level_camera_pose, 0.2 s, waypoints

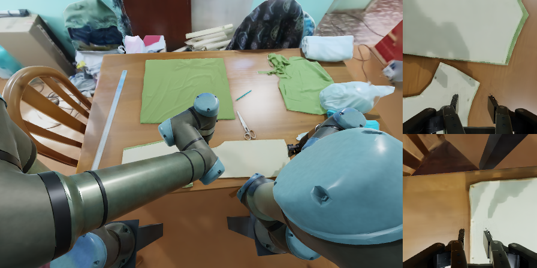R 445 707 254, 0 100 1, -100 0 0, 30. L 31 710 296, 0 100 0, -23 0 97, 47. Camera 757, 3 90 44, 100 -3 0
R611677314500600501400500500030 L508678324500600500477500597047

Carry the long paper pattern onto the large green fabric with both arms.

L507678324500600500477500597031
